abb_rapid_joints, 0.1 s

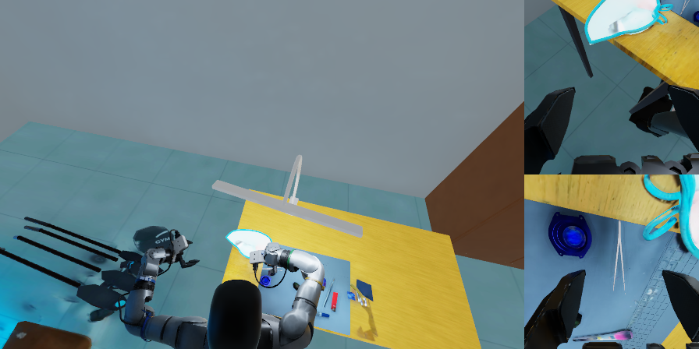R joints -82 -37 86 1 33 61 45, 271 -92 45, -1 -1 -100, 100 -1 -1, 69. L joints -23 78 -16 13 -39 15 -66, 293 228 133, 38 -67 -64, -86 -50 2, 82. Camera -56 -37 1079, 62 -1 -78, 1 -100 2
T_ROB_R: MoveAbsJ [-81.8,-36.7,85.9,1.1,32.9,61.4,44.7], vmax, fine, tool0;
T_ROB_R: g_MoveTo 68.9;
T_ROB_L: MoveAbsJ [-23.5,78.1,-15.6,13.2,-39.2,15.0,-66.2], vmax, fine, tool0;
T_ROB_L: g_MoveTo 81.8;

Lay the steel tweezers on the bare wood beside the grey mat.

T_ROB_R: MoveAbsJ [-81.1,-36.2,86.0,1.5,32.6,61.0,44.2], vmax, fine, tool0;
T_ROB_R: g_MoveTo 28.0;
